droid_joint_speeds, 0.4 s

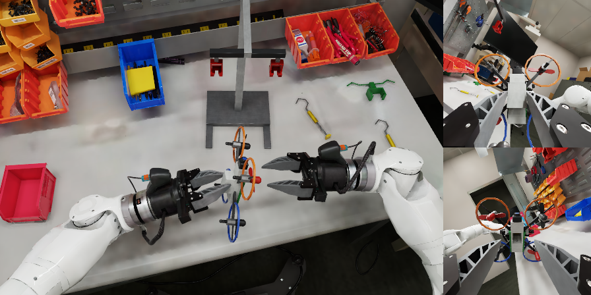R joints -89 -41 95 -110 70 38 61, 359 -79 217, 16 98 11, 88 -9 -46, 58. L joints -3 -24 29 -102 -110 -10 -64, 368 19 217, 1 -98 22, -89 9 45, 31. Camera 85 87 916, 46 -10 -88, -22 -98 0

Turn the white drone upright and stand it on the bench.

[0.00, 0.00, 0.00, 0.00, 0.00, 0.00, 0.00, 0.28, 0.14, -0.08, -0.02, -0.05, -0.16, -0.23, 0.06, 1.00]
